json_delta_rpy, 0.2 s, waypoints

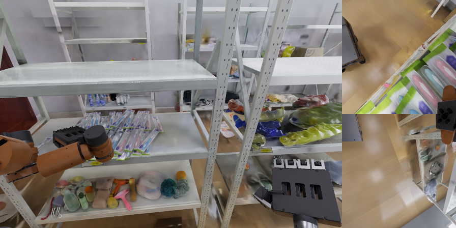R 533 -268 146, 42 -30 -85, -59 62 -51, 47, tips -96 -74 149, -100 -121 152, -76 -139 151, -37 -90 44, -18 -109 36. L 643 680 30, 4 14 -99, -29 95 12, 45, tips -96 76 148, -100 120 148, -76 137 145, -37 90 43, -18 109 35. Base. Head 14 28. Camera 86 13 619, 86 22 -47, 24 -97 0

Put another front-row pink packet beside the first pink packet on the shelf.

{"right": {"position": {"x": -0.1, "y": 0.0, "z": -0.1}, "rotation": {"roll": -0.1, "pitch": -0.1, "yaw": 0.1}, "thumb": {"thumb_x": -0.2, "thumb_y": 0.4, "thumb_z": 0.4}, "index": {"index_x": 0.5, "index_y": 0.6, "index_z": -0.1}, "middle": {"middle_x": 0.6, "middle_y": 0.8, "middle_z": -0.1}, "ring": {"ring_x": -0.2, "ring_y": -0.1, "ring_z": -0.3}, "little": {"little_x": -0.2, "little_y": -0.1, "little_z": -0.5}}, "left": {"rotation": {"roll": 0.1, "pitch": -0.1, "yaw": 0.0}, "grip": 0.29, "thumb": {"thumb_x": 0.1, "thumb_y": 0.0, "thumb_z": 0.0}, "index": {"index_x": 0.0, "index_y": 0.0, "index_z": -0.1}, "middle": {"middle_x": 0.1, "middle_y": 0.2, "middle_z": 0.8}, "ring": {"ring_x": -0.6, "ring_y": 0.5, "ring_z": -0.7}, "little": {"little_x": -0.4, "little_y": 0.3, "little_z": -0.6}}}
